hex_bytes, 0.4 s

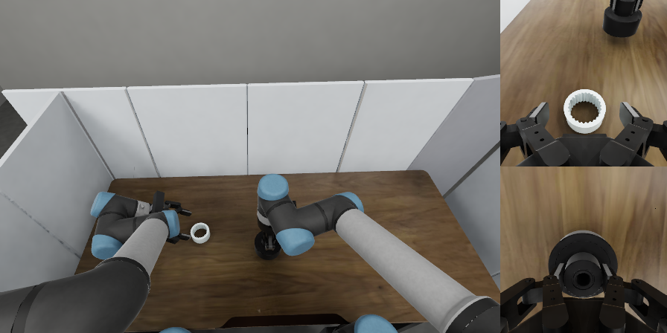R 51 816 391, 0 100 -1, 1 -1 -100, 41. L -224 831 451, 76 64 10, 14 0 -99, 85. Camera 912, -1 75 66, 100 1 0

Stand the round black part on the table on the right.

7FA7FE80A800800800FC67FF7FF806800800800000
